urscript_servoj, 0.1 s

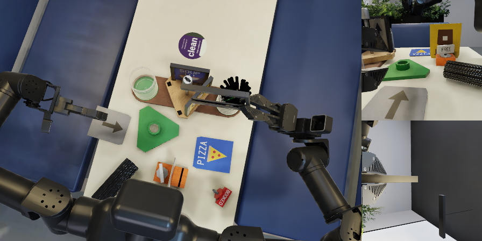R joints -59 -82 81 -110 -110 -35 76, 393 -196 427, 0 87 50, 100 1 -1, 14. L joints -64 81 -76 -87 -74 -73 48, 312 271 112, 1 -94 -34, 1 34 -94, 29. Camera 166 -68 1259, 17 4 -98, 22 -98 -1
servoj([-1.0379, -1.4378, 1.4154, -1.9274, -1.9257, -0.6038, 1.3296]) # right
rq_move(222) # right
servoj([-1.1183, 1.4125, -1.3204, -1.5125, -1.2957, -1.2727, 0.8456]) # left
rq_move(187) # left

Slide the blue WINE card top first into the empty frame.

rq_move(255) # right
servoj([-1.0811, 1.4134, -1.3489, -1.3899, -1.3699, -1.2369, 1.0937]) # left
rq_move(183) # left
